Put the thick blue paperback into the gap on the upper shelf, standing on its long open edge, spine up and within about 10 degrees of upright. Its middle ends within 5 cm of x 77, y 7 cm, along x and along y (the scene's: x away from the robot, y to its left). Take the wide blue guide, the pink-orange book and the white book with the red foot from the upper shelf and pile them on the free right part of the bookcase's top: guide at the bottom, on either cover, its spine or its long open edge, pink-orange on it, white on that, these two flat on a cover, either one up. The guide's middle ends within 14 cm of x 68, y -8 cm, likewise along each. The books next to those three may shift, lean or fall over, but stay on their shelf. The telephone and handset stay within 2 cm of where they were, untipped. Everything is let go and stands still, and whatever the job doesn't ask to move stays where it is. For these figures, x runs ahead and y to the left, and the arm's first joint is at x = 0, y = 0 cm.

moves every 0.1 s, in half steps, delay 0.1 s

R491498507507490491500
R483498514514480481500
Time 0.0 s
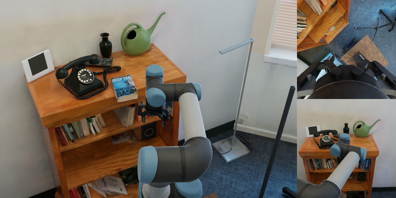C537 R506786577500600499596500473085

R465494529530460461500
R450492541544442442500
R435488552557426425500
R422486561566414414500
R412482564571408408500
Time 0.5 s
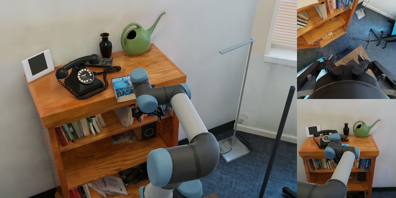C537 R501785582520596518598481494085

R405480565573404405500
R408480562571408408500
R412482554567412412500
R423484545560422421500
R434486536553432429500
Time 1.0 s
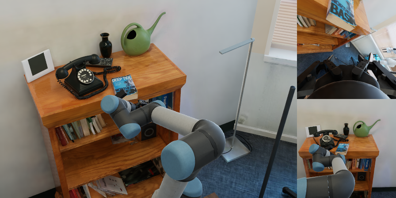C537 R488782593539565566573435521085

R443490531548440436500
R449492527544446442500
R451494528542446444500
R451494528542446442500
R447494531546442438500
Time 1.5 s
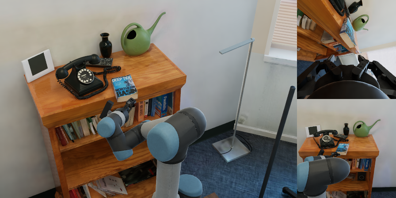C537 R478779599529534589541411520085

R440492535548438434500
R447492531546442438500
R451492528542448444500
R466494517532464459500
R481498510521478474500
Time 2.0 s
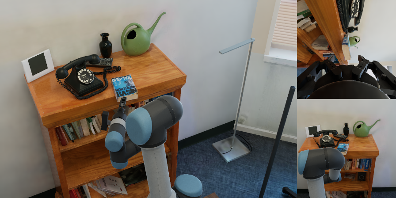C537 R470777604507507599509401507085

R490502503511488485500
R496504502505494492500
R500506500
R500506500
R502506500
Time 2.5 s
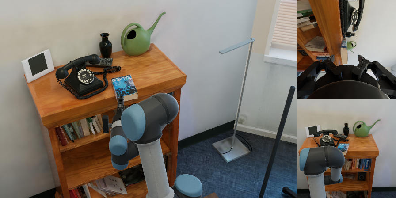C537 R468777605500499600501400499085

R502506500
hold
hold
hold
hold
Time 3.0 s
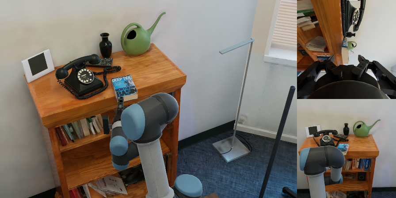C537 R468778605500500600500400500085

hold
R502500524500500500495
R503500549500498500495
R505502579500498500489
R506502601500496500489
R504502609500496500481
R504502609500498500483
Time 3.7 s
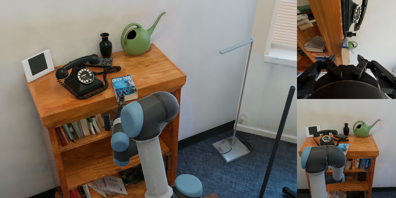C537 R469778613499500600500400500078

R501500597502498500480
R500498584502500500482
R498498560502500500475
R498496538500500500479
R498496522500500500460
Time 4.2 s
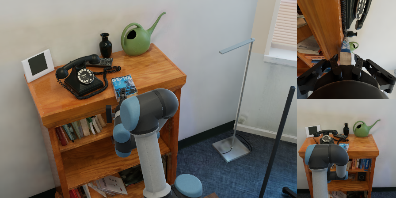C537 R469779627498500600500400500057

R499494512500500500460
R499494506500500500460
R498494504502500500460
R503488490502498500468
R508480479502498500468
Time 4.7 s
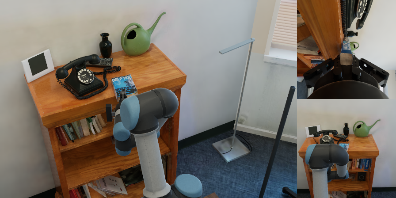C537 R469779628499501600500400501032

R521482444502494500468
R534484413502492500490
R540488375500480500490
R541492347500470500490
R534494351500466500490
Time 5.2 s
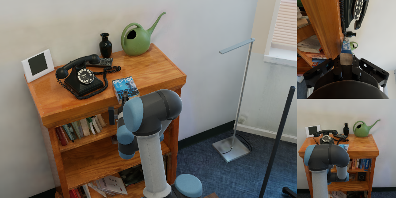C537 R473777619494500600500400500032

R527496362502466500490
R517496401502474500490
R510496435502482500490
R506496462502490500490
R502496480
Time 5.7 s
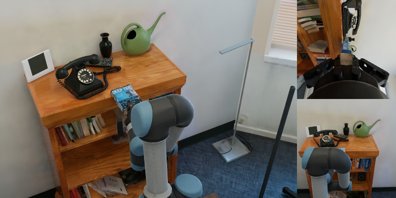C537 R476777602480501598500400500032

R501496490
R501496494
R500496496
hold
hold
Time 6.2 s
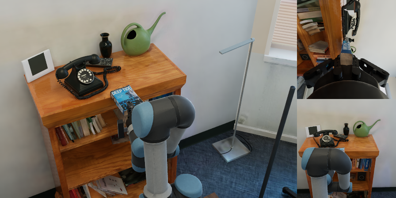C537 R477776600478500598500400500032

hold
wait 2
R496510474495504510490
R493520447490508521490
R490544433482512540490
R489566427477514556490
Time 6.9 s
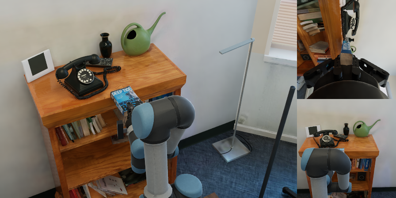C537 R476777597479500598503400501032

R490598441473516576490
R490622457469516591490
R493640471468516603490
R494652479466516609490
R493660489465516613490
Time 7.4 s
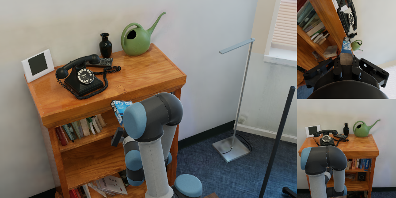C537 R475791589485507599543410513032

R492664495463514613490
R492670517460508609490
R493676535458500604490
R492680568457490596490
R489680589457484590490
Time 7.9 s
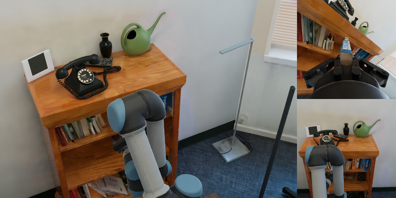C537 R473816591483518597584452524032

R480652625463476571490
R472626650471472553490
R458588667481474534490
R451560676488476519490
R441538675495484510490
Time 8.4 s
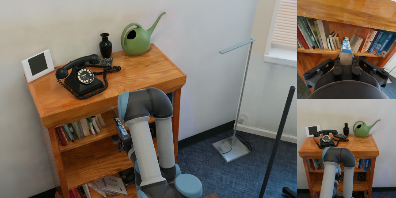C537 R469837609465525590591488539032

R433522672497490506490
R426512668500494502490
R422506665
R423502655
R426500646
